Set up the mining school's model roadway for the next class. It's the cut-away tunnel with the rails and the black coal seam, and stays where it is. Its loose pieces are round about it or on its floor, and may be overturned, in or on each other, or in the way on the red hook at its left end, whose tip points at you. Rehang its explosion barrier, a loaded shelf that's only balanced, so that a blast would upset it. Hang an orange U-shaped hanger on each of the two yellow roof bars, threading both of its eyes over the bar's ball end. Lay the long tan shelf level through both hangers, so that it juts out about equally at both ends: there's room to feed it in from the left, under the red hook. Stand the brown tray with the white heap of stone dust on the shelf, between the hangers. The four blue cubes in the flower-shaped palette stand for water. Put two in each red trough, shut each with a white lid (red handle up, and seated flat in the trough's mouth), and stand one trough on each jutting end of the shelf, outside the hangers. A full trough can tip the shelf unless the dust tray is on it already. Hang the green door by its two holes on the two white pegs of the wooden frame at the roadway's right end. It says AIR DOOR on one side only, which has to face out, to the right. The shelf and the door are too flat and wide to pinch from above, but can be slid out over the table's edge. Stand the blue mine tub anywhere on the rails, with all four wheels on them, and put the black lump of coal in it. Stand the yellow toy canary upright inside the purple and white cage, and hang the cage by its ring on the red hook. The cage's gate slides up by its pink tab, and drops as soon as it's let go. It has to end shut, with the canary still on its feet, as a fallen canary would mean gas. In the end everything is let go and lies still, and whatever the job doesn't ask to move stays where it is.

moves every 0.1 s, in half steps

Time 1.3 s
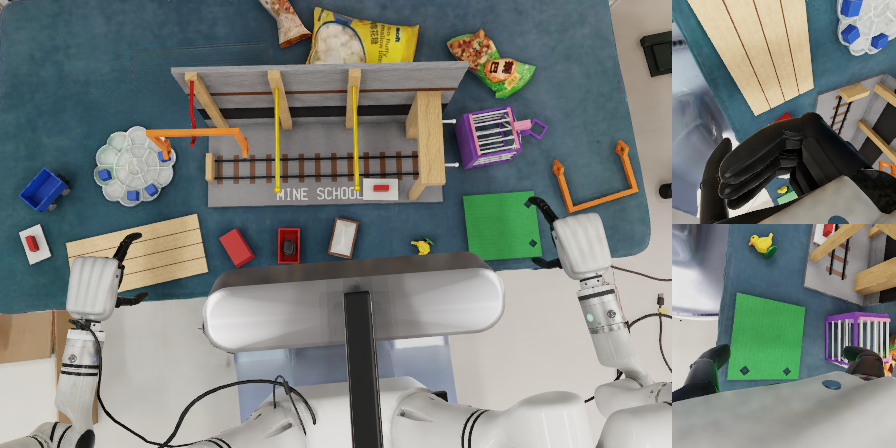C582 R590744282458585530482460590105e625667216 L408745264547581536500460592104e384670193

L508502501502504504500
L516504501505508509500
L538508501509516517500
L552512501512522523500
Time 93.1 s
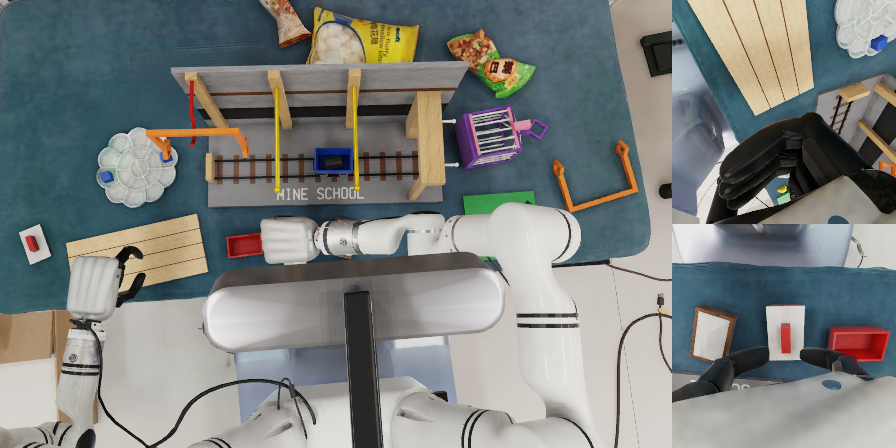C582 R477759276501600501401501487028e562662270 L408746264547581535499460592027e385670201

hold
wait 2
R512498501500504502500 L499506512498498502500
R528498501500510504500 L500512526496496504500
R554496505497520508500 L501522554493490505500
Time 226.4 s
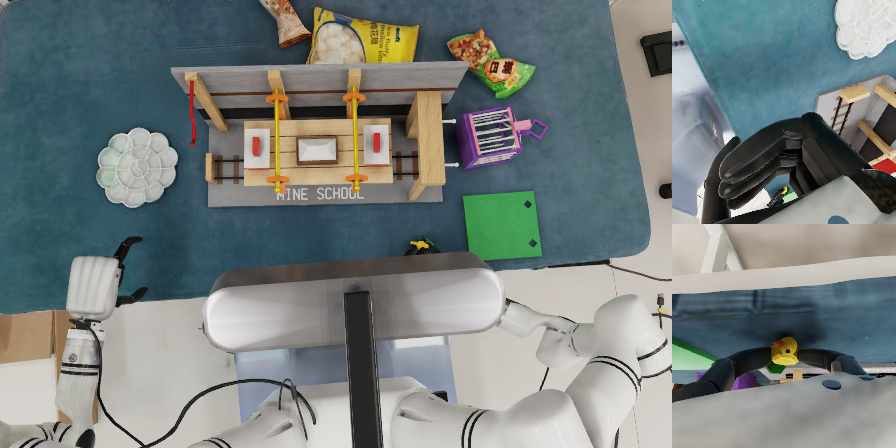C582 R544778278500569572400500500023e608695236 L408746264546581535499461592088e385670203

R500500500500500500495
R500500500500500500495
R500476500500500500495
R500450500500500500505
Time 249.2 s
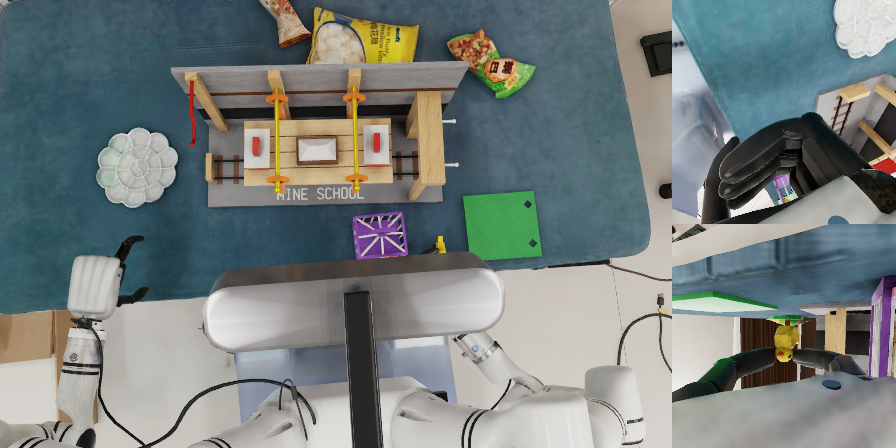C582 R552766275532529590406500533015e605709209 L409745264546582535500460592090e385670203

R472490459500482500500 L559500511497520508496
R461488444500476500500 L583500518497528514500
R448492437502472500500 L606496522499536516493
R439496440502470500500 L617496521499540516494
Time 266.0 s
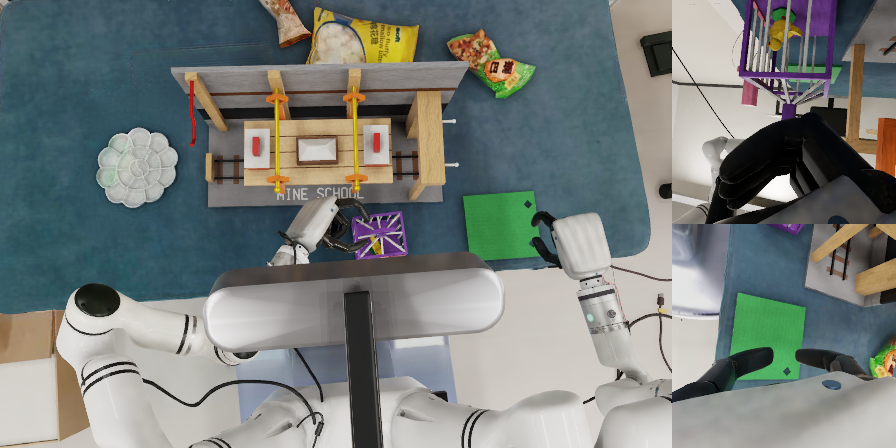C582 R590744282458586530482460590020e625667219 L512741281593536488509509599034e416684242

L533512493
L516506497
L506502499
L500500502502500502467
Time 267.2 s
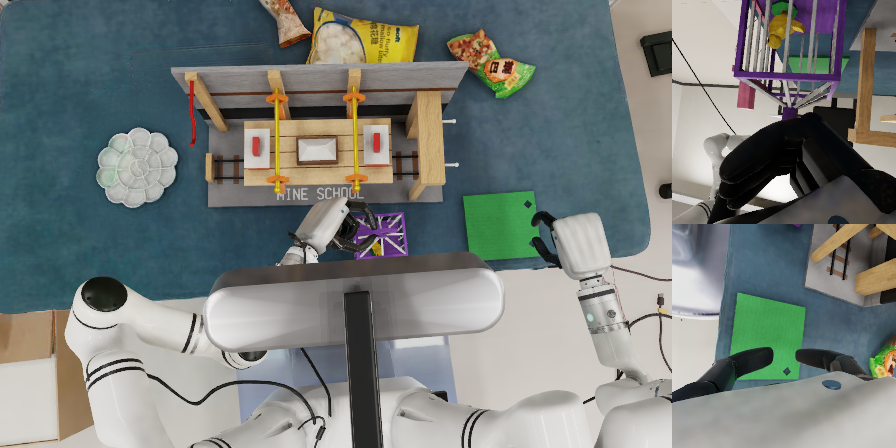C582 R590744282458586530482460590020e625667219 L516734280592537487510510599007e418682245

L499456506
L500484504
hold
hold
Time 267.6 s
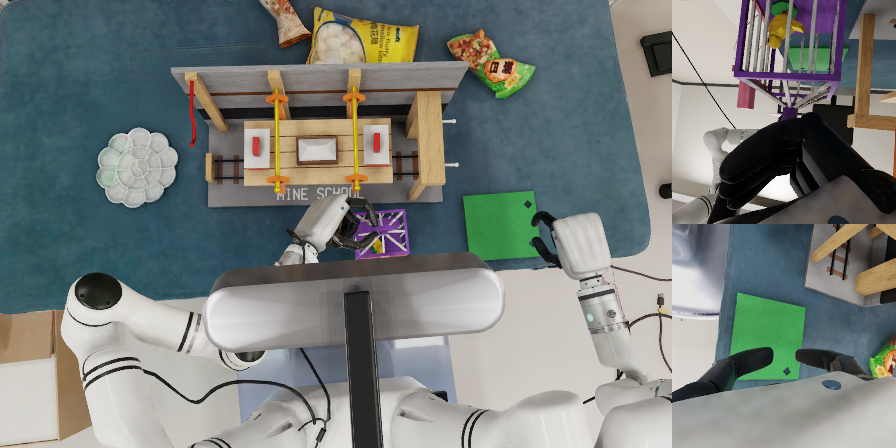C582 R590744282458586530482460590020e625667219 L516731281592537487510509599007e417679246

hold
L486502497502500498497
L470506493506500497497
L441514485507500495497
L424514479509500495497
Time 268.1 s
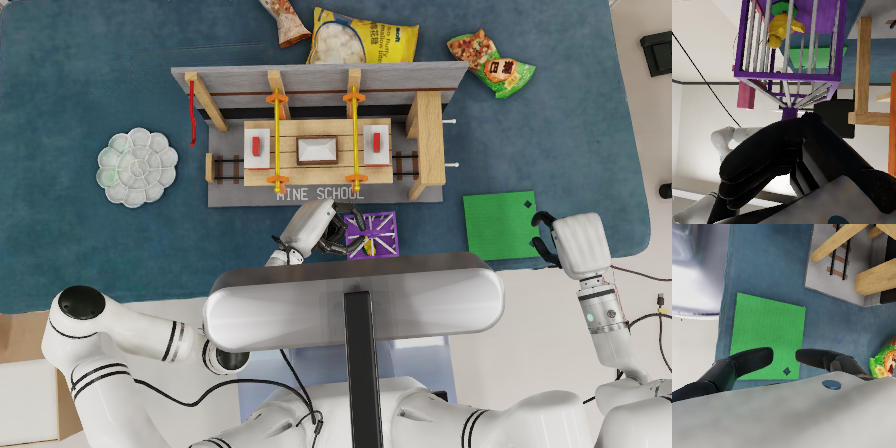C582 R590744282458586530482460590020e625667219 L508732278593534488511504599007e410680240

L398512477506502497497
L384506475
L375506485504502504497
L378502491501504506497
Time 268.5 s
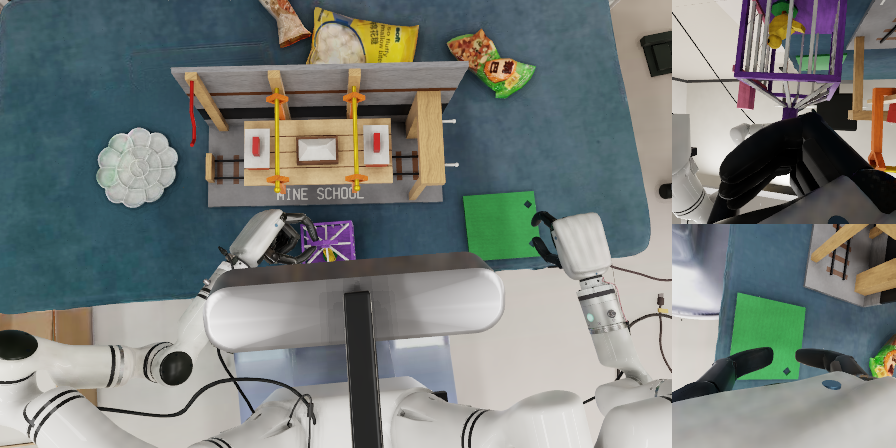C582 R590744282458586530482460590020e625667219 L487732274594530487513502599007e394671225

L385502502501504508497
L393504508503504510497
L400502513503504508497
L404500515501502508497
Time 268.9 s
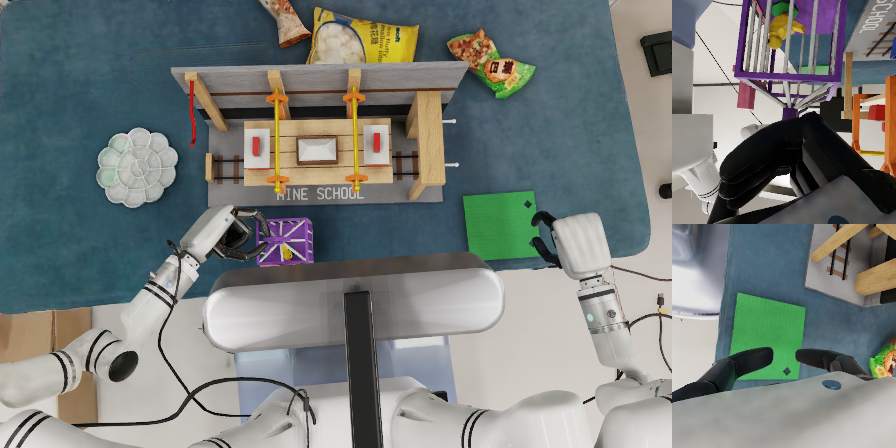C582 R590744282458586530482460590020e625667219 L466731276593533485515503599007e388658217

L406496520501502510497
L408492522499502508497
L409484530499502508497
L409478532499502508497
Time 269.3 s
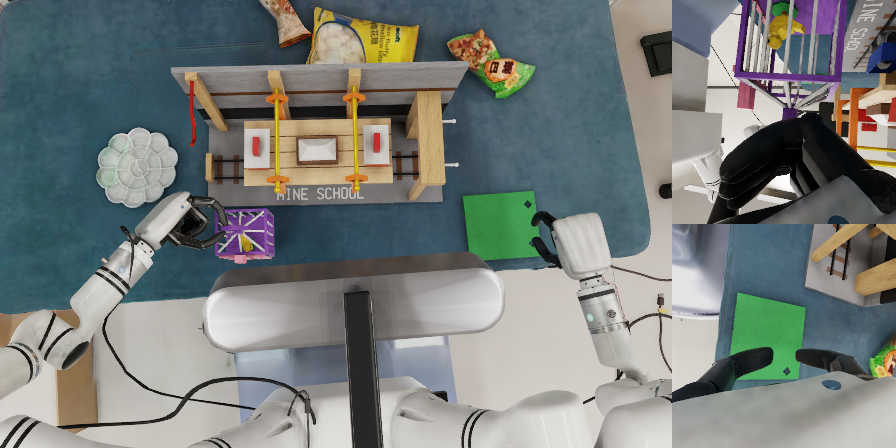C582 R590744282458586530482460590020e625667219 L448729281592535484515506599007e388649217

L414470542499502508497
L421466549499502508497
L442460565499502506497
L459460573
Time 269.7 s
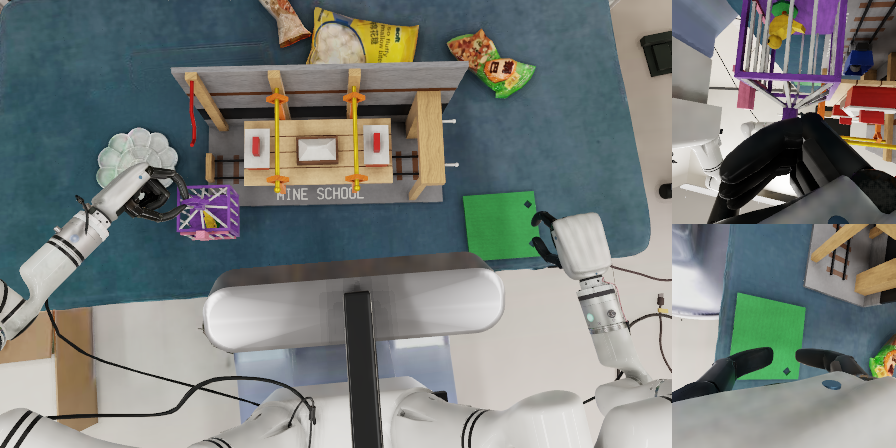C582 R590744282458586530482460590020e625667219 L433722292591537483515509599007e392643222

L485458581500502502497
L504460583498502498497
L512472563
L510482541
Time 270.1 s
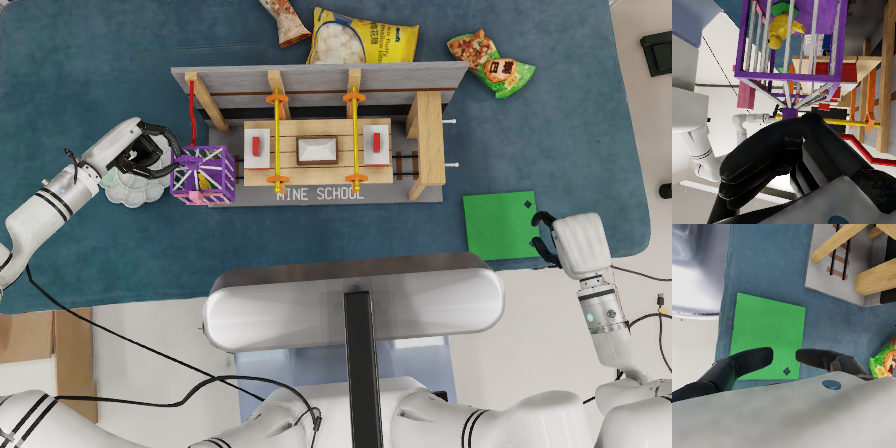C582 R590744282458586530482460590020e625667219 L433714307592536482516509598007e396643229

L507494517
L503498506
hold
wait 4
L499506512
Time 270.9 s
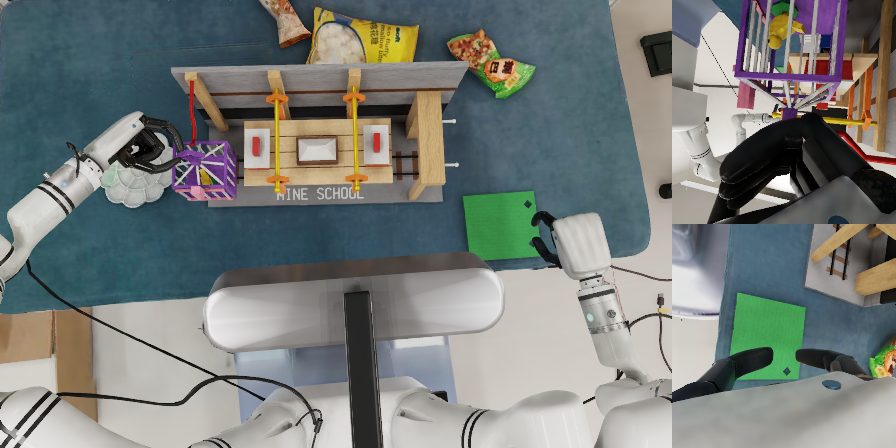C582 R590744282458586530482460590020e625667219 L434714309591536482516509598007e398643231

L498510522498500500497
L499514530
L501514532
L504512518
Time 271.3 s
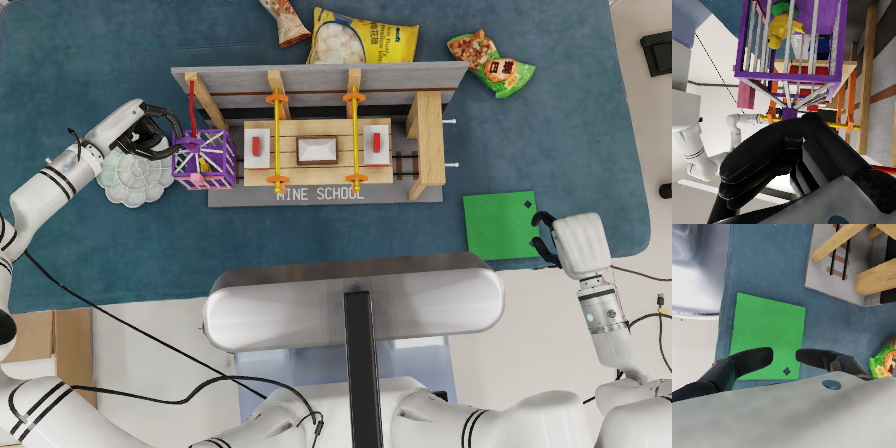C582 R590744282458586530482460590020e625667219 L433717315591536482515510598007e400648235

L505510514
L502510518
L502508520
L503508512
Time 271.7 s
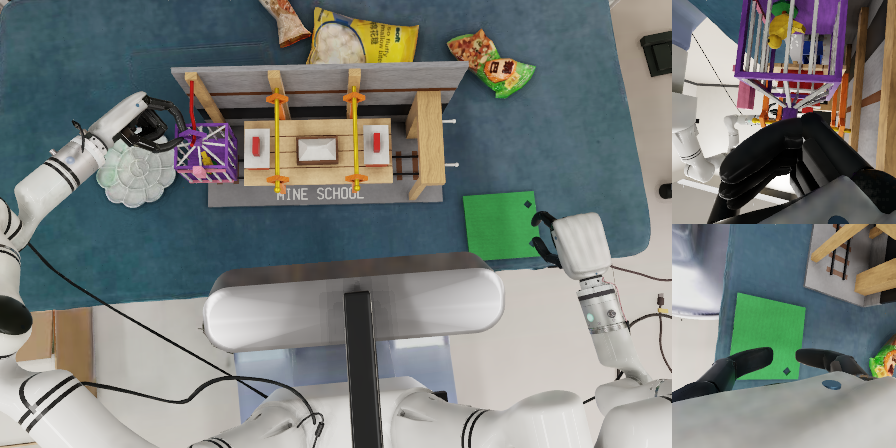C582 R590744282458586530482460590020e625667219 L433718318591536482515510598007e401652237

L501510508
L502512504
L502510502
L502510500
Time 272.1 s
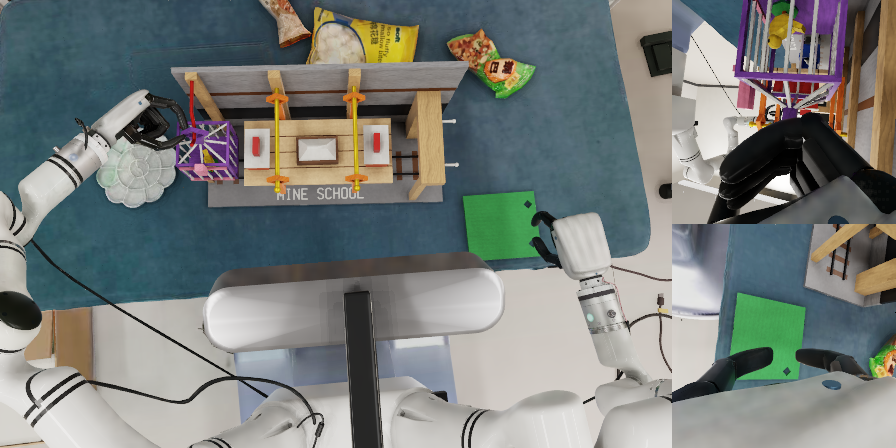C582 R590744282458586530482460590020e625667219 L433720320591536482516510598007e402655239

L500514498
L498510498
L498504498
hold
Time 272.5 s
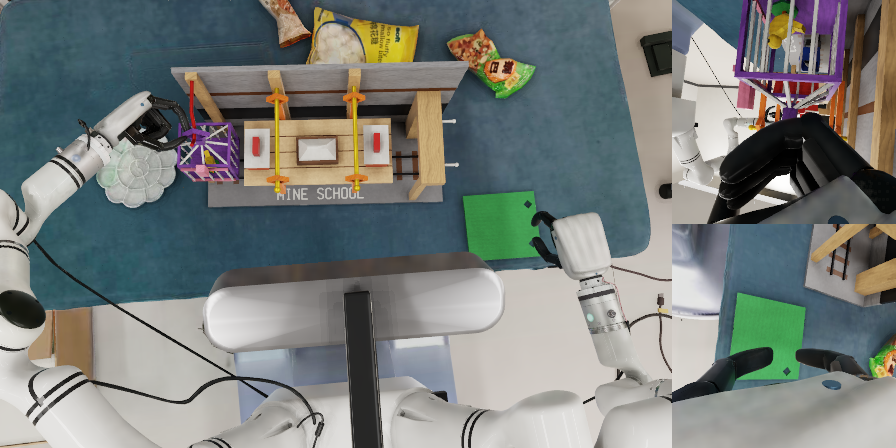C582 R590744282458586530482460590020e625667219 L433722320591536481516510598007e402656239

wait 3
L498500498500500500519
L498500498500500500519
L498500500500500500510
L498500500500500500505
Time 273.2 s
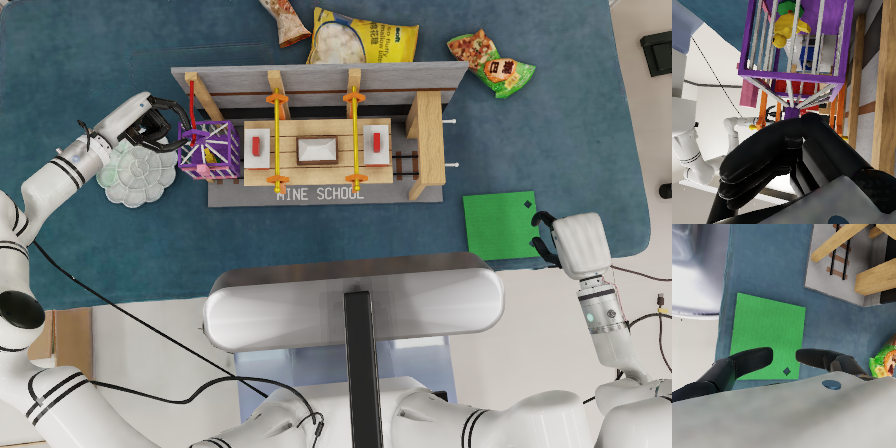C582 R590744282458586530482460590020e625667219 L433721319591536481516510598016e402656239

hold
hold
hold
L502490500
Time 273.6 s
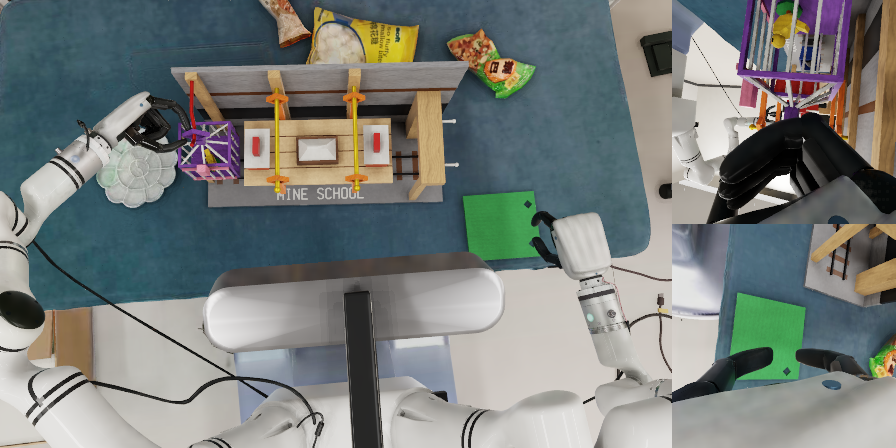C582 R590744282458586530482460590020e625667219 L433721319591536481516510598016e402656239

L502478502
L502458504
L500446504
L498452504
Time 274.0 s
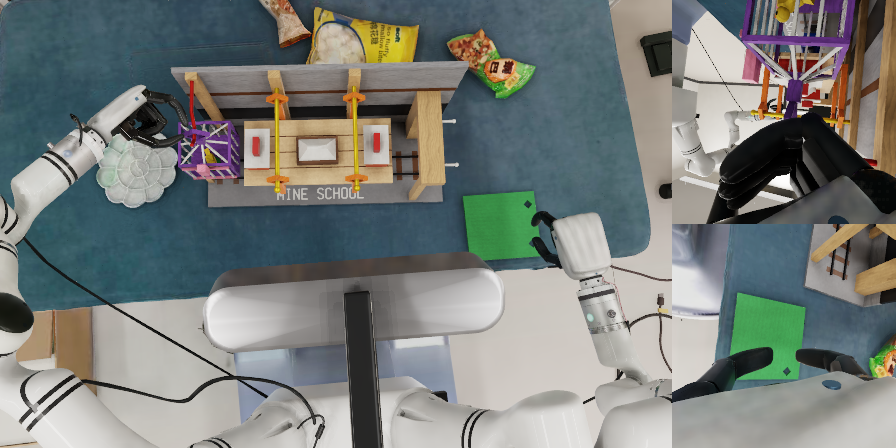C582 R590744282458586530482460590020e625667219 L434713319592535481516510598016e402650238

L498464502
L500484500
L500494502
hold
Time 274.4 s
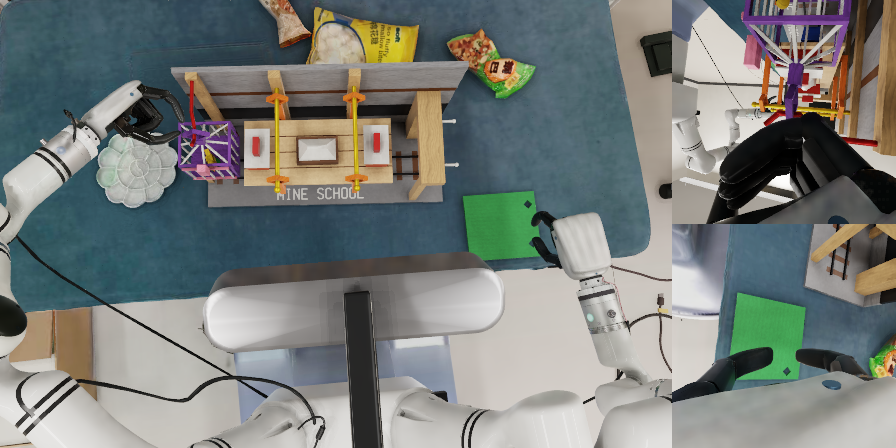C582 R590744282458586530482460590021e625667219 L434710319592536481516510598016e402647237

hold
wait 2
R500506502500496498505 L491506489504498502500
R497512506499492494505 L480512478508498505500
R493524511495482486511 L465520463511496509500
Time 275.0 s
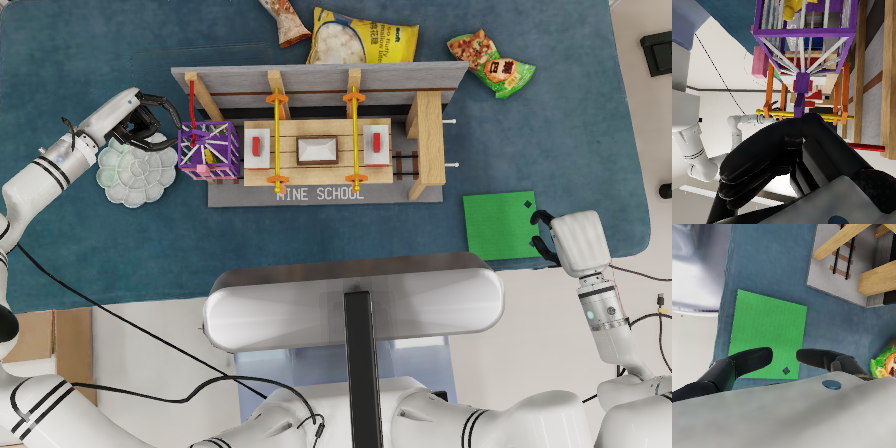C582 R590746283460587527477461589023e624667221 L431713316590540483516507598016e400646235

R491534515492474477510 L456526452515496511500
R492542519490470473515 L457530448515492511500
R490548523491466471513 L461532446515492511500
R490550523491464469516 L465532447515492511500
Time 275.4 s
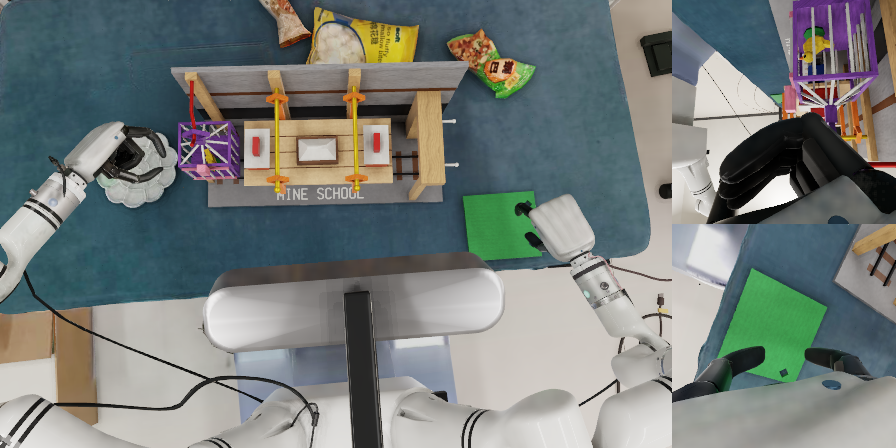C582 R589754288473595514451474583040e622665230 L423720305585552491513496599016e393645225

R488548523489464469512 L465534447517492514500
R488548519489466471515 L469532445517490514500
R490546519491466471512 L469534445515490513500
R493542513492470475513 L471534443515488513500
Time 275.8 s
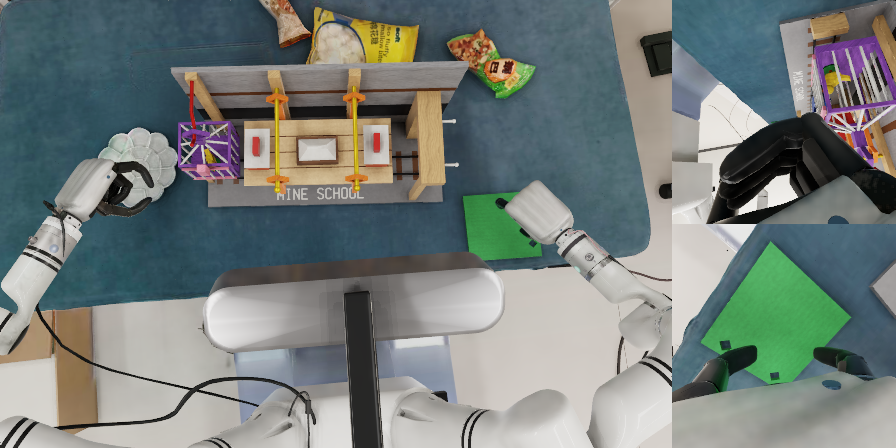C582 R587764292492600503429492570055e617664239 L416728294577563502509486599016e388648216

R493536511492474479510 L475536443517488516500
R495540506493482483509 L480538438517488514500
R496542504497488490506 L480538438519488516500
R498540498496494496500 L482540434518486520500
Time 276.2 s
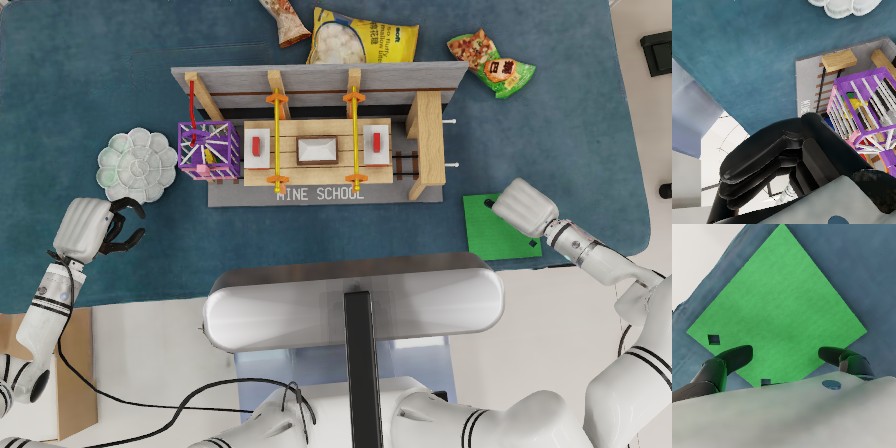C582 R586772294501600499421502562063e614667244 L411736281566574517505474596016e384655205

R498534498 L486540432518484520500
R498526498 L488538431516484520500
R499520494 L488538429516484520500
R500510496 L495528445513488513500
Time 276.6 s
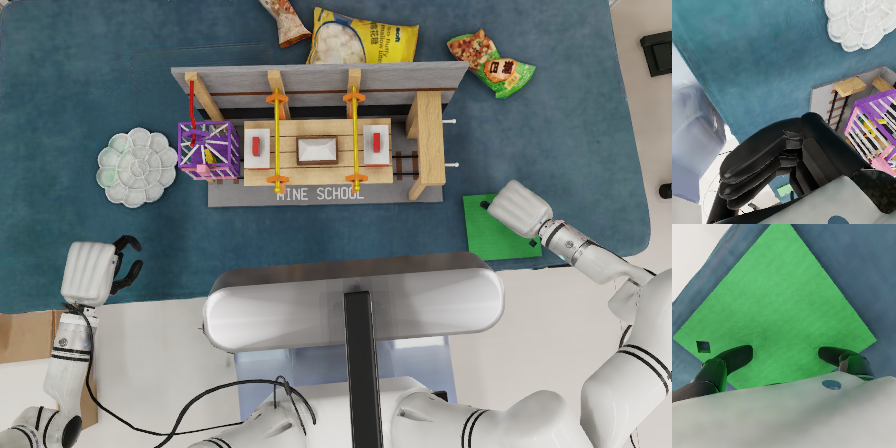C582 R586776294502600499421502561063e613671244 L408744268550580532501463593016e384665193

R500504496 L499520462509490509500
L499506484506494505500
L501502494
hold
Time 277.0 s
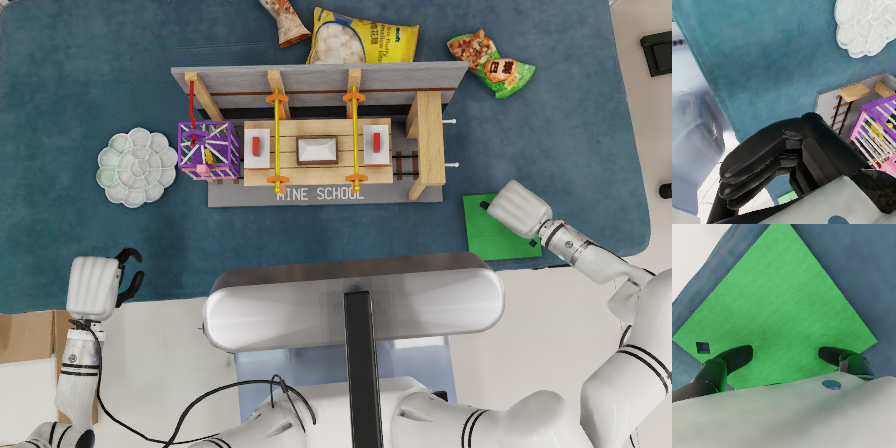C582 R586776294502600498421502561063e613672244 L408745264547581535500460592016e384669189

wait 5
R502504500
hold
hold
hold
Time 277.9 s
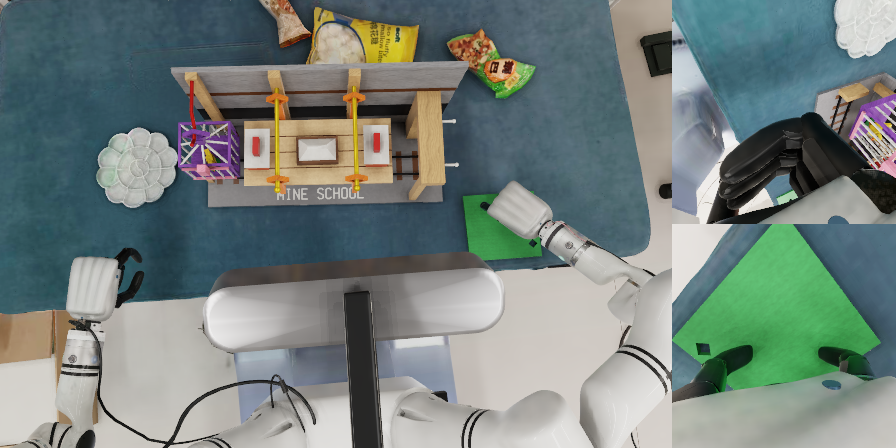C582 R586777294502600498421502561063e613673244 L408745264547581536499460592016e384670189

R500512500
R500516500
R502510480
R504506460
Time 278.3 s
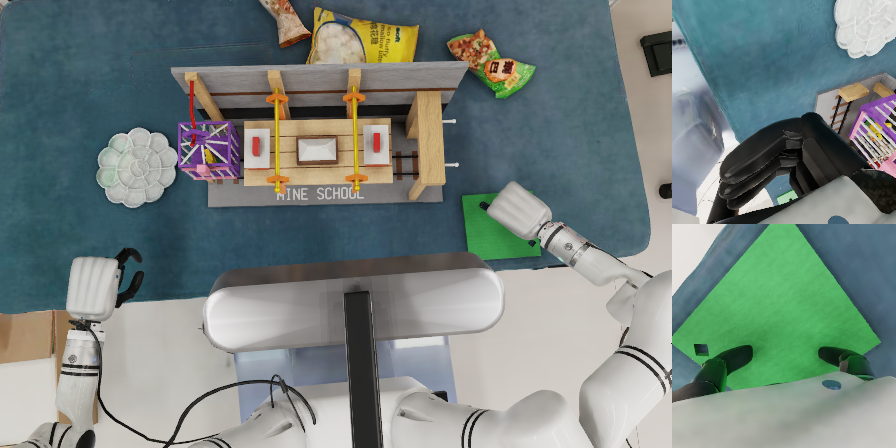C582 R585777293501600500421501561063e613674243 L408745264547581536499460592017e384670189

R507506448
R511506451
R511506451
R511508449
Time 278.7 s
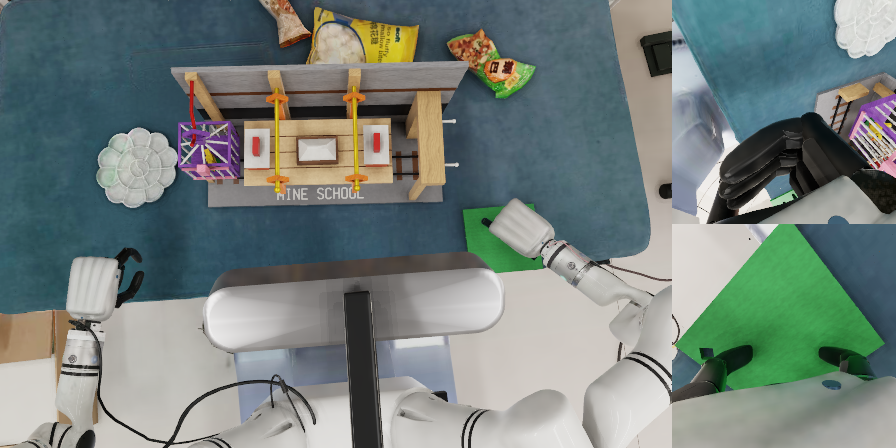C582 R586777284501600500421501561063e616673240 L408745264547581536499460592017e384670189

R508510453
R508512459
R507512463
R509510471
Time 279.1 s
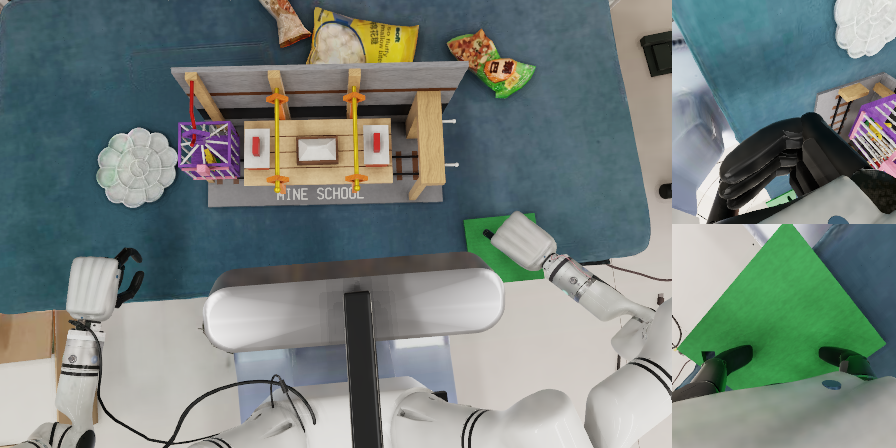C582 R587777279500600501421500561063e617673237 L408745264547581536499460592017e384670189

R509510473
R509508473
R507508472
R506508474
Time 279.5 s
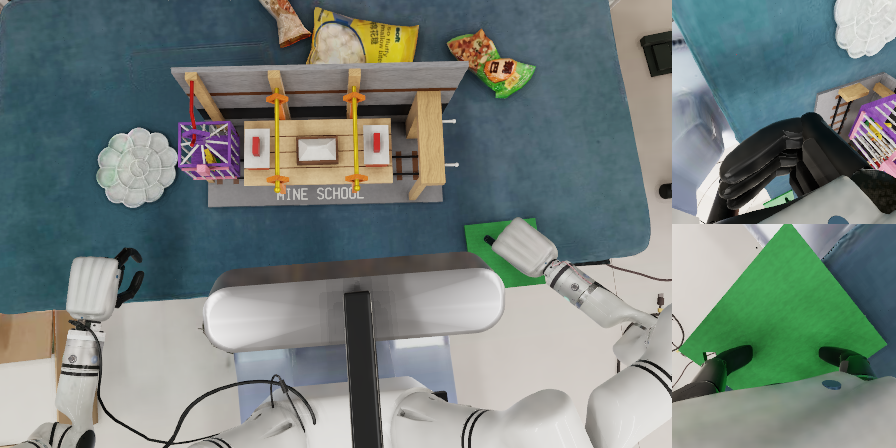C582 R587777276500600500421500561063e618672236 L408745264547581536499460592017e384670189

R508510475
R508508475
R506508480
R505508486
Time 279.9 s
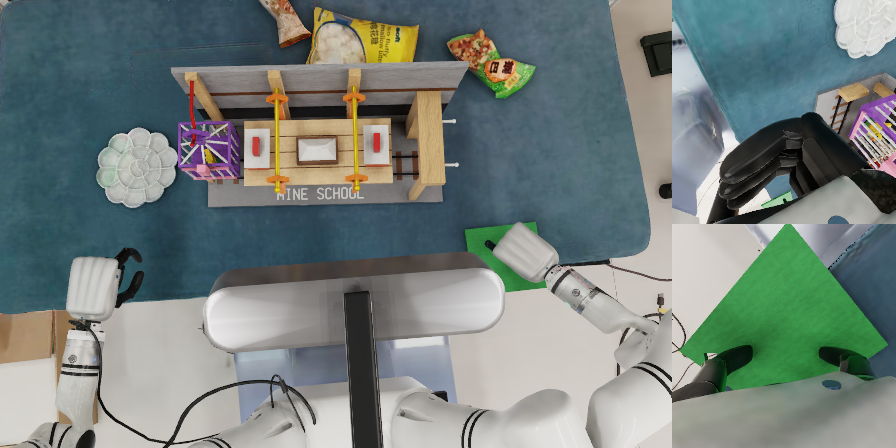C582 R588777274500600500421500561063e619672235 L408745264547581536499460592017e384670189

R505508488
R505508488
R500500500500500500500
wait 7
R500486498
R500472498
R502466502497506506500
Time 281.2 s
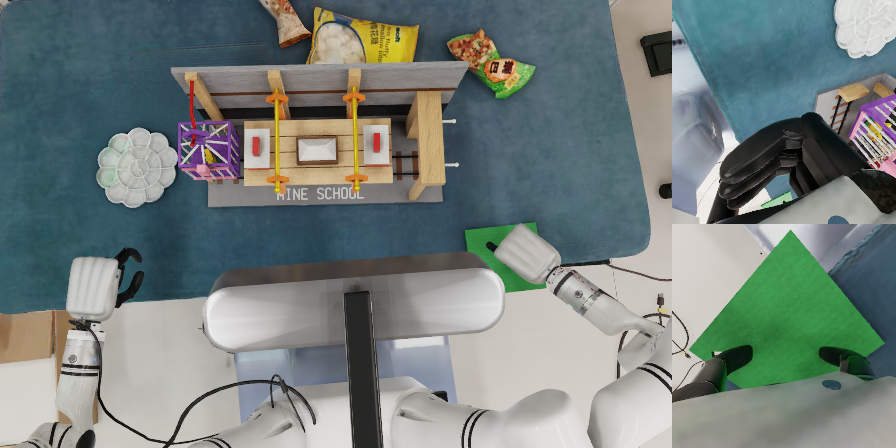C582 R588774273500600498422501562063e619669234 L408745264547581536499460592017e384670189

R502468502493510509500
R504474496486518517500
R507480493480524522500
R511486485478528524496
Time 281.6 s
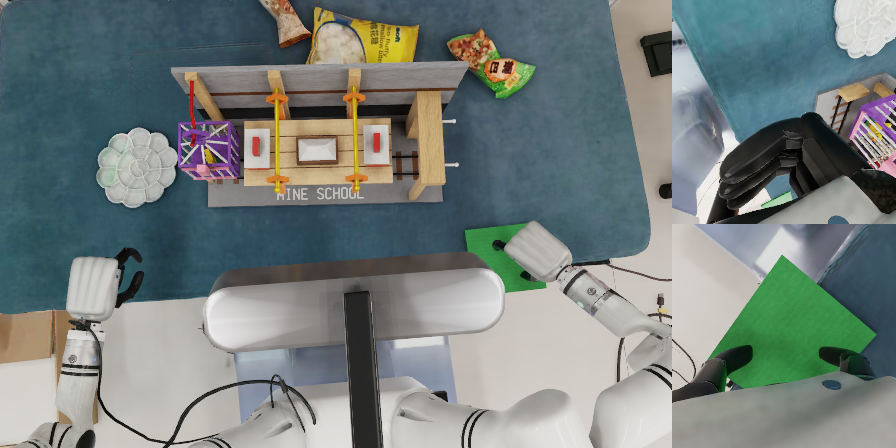C582 R588770270484598486432499573064e620666234 L408745264547581536499460592017e384670189

R514488481478530526500
R514490479478530526500
R512492479478530526500
R512494479476532526500
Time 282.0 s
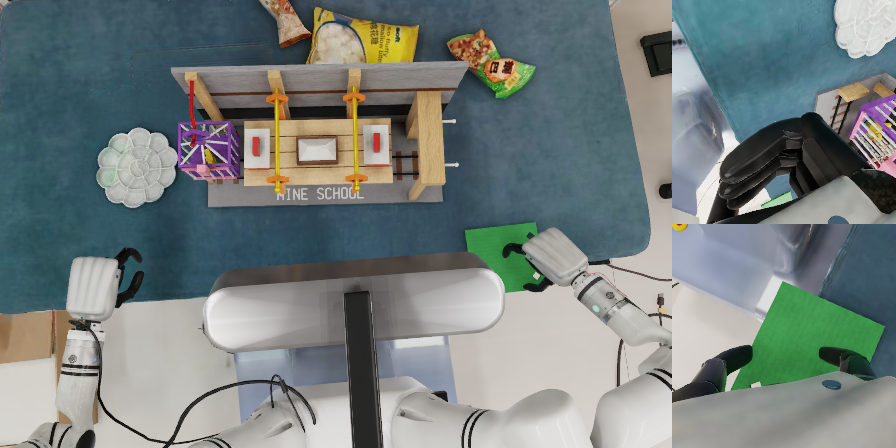C582 R590768265461588474450503586064e621666232 L408745264547581536499460592017e384670189

R512494477476532526500
R512494477476530526500
R510494475476530526500
R510494477476530526493
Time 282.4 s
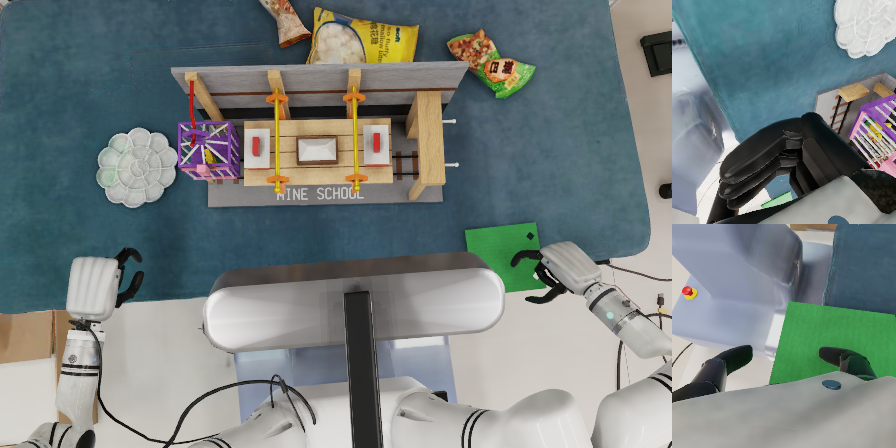C582 R592767260438572470469513594063e622667229 L408745264547581536499460592017e384670189

R510496475476530526493
R510496475478530526500
R510494475476530526500
R510494475476530526500
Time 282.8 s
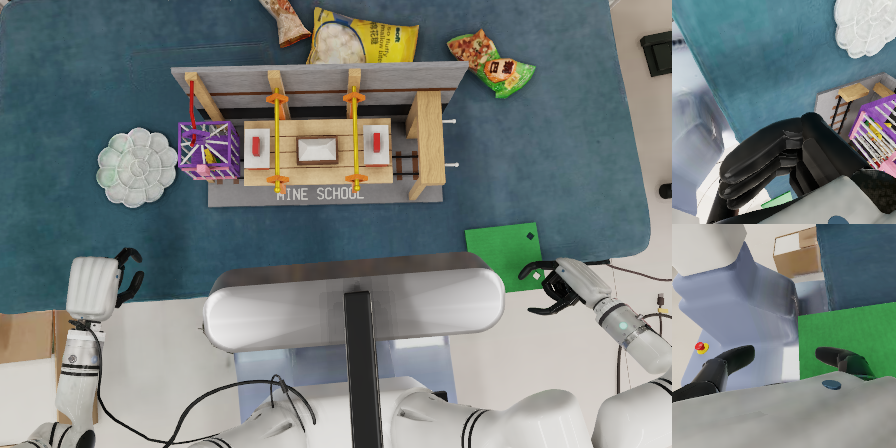C582 R594766254419552474487527595058e623669226 L408745264547581536499460592017e384670189

R510496475476530526500
R509496473476530526494
R508496475476530526494
R508498475476530526500
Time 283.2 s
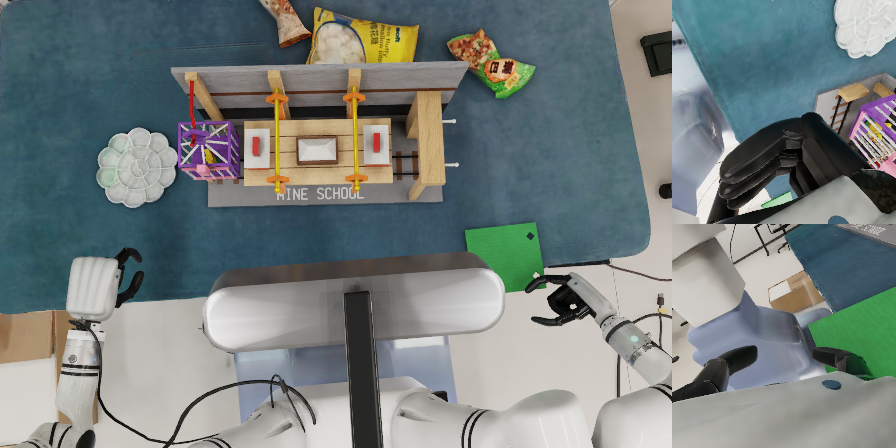C582 R596766248406530487502545589052e623671223 L408745264547581536499460592017e384670189

R506500474476530526500
R504502474476530526495
R504504476476528526495
R504508478476528526500
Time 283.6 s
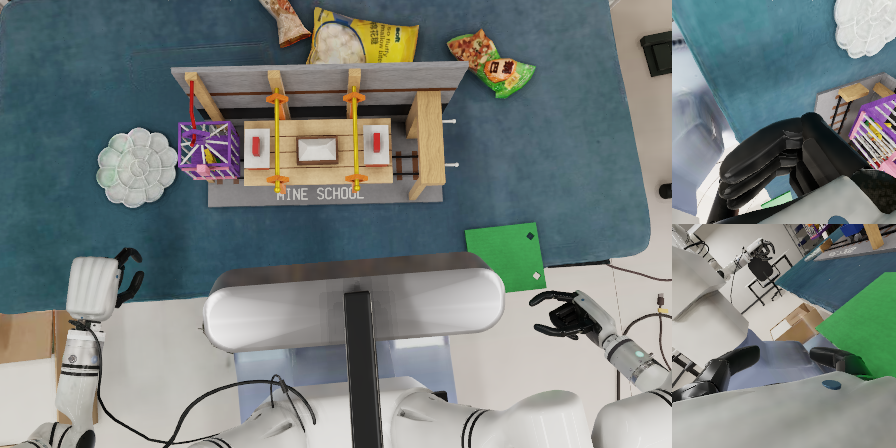C582 R597767243401510505510562577047e623675220 L408745264547581536499460592017e384670189

R502510482476528526500
R499516486476530526500
R499520492476530526500
R498524498474528526494
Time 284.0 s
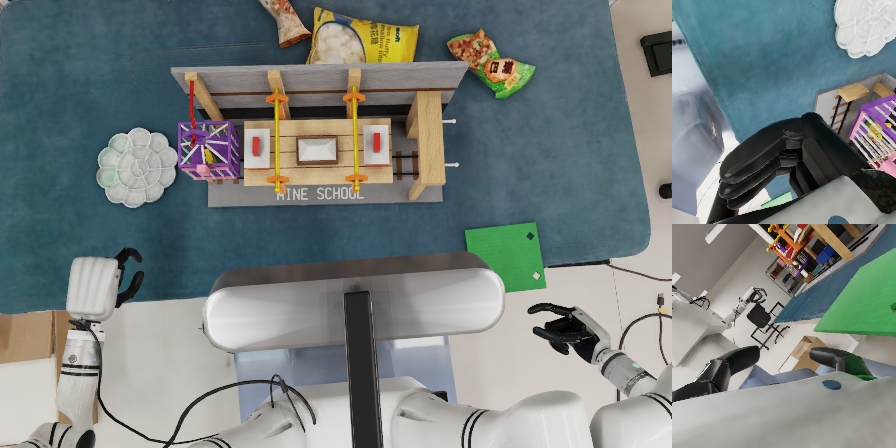C582 R597770241404493528512579561045e622681218 L408745264547581536499460592017e384670189

R498526504474528526494
R495528510476528526500
R493528513476528526500
R493528515476528526495
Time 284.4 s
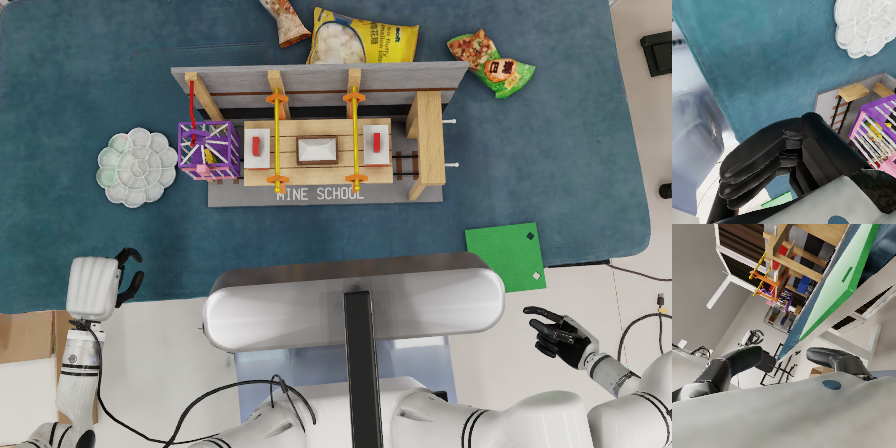C582 R597776243416483552507591541040e620687217 L408745264547581536499460592017e384670189

R490528517476528526495
R490524525475526528500
R489522529477526528500
R487514529482522524500
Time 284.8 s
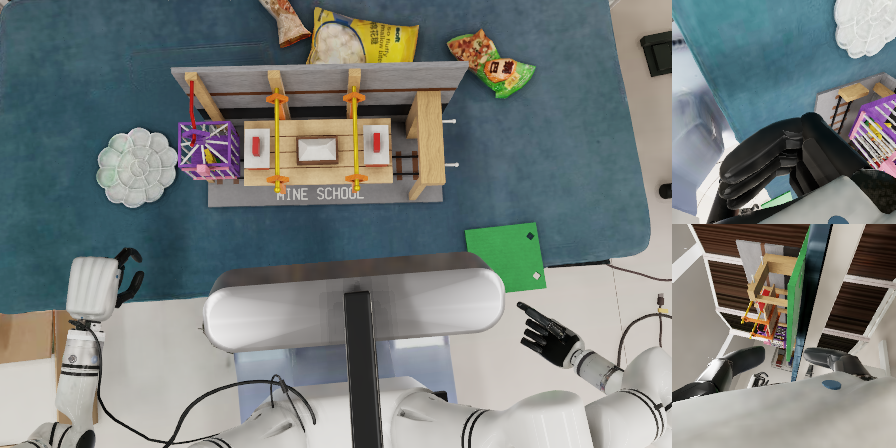C582 R596781248434479572495597523036e617692218 L408745264547581536499460592017e384670189

R488508525484520521500
R486500527491512513500
R482496526495504508500
R490496521
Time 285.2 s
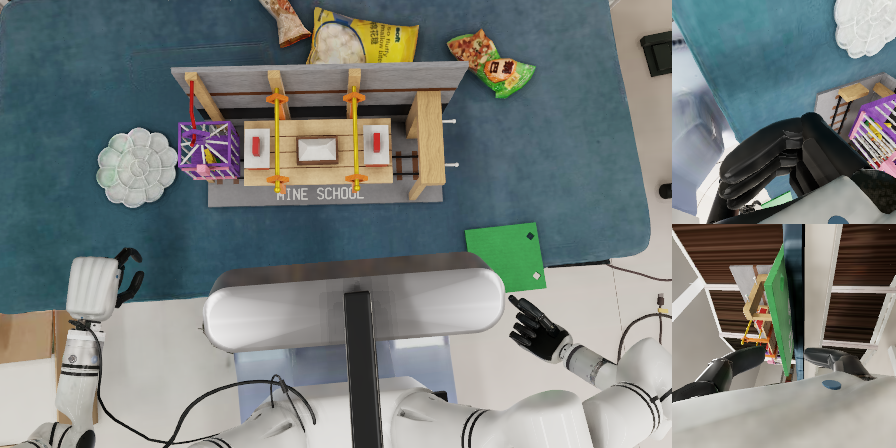C582 R593782252441480578488598516036e616693221 L408745264547581536499460592017e384670189

R499496512
R499496506
R499496506
R501496506
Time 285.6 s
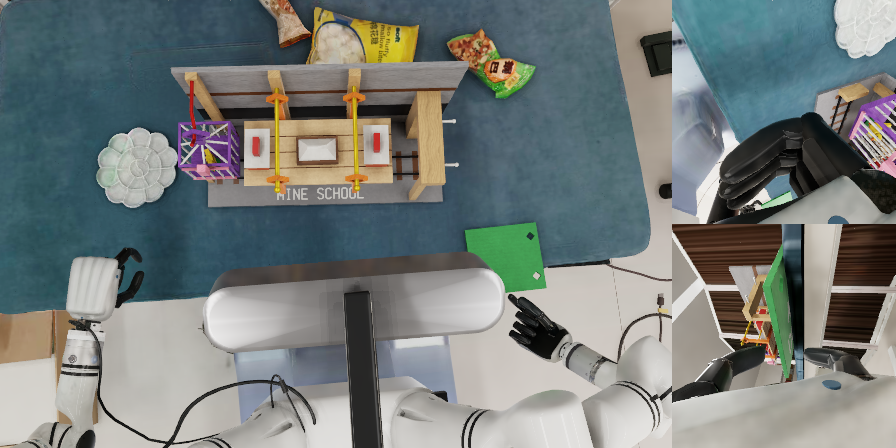C582 R593782252441480578488598516036e616693222 L408745264547581536499460592017e384670189

R501496506
R499496506
R500498504
hold
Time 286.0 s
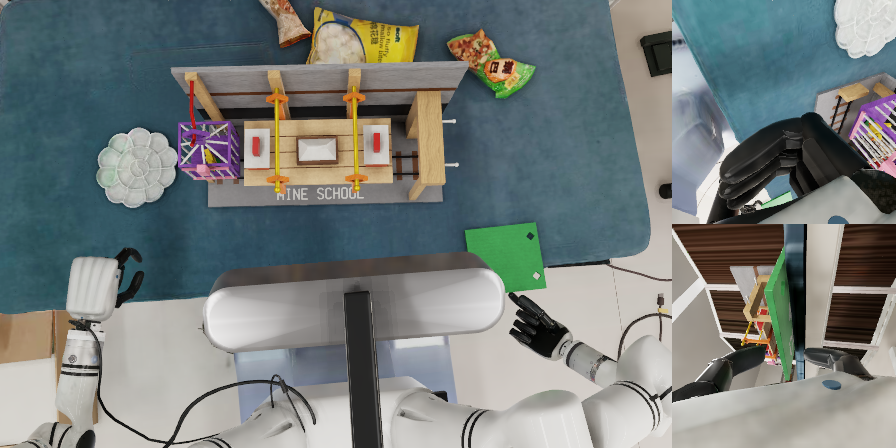C582 R593782253441479578488598517036e616692223 L408745264547581536499460592017e384670189

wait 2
R486494517
R473490534
R474490538
R483494529
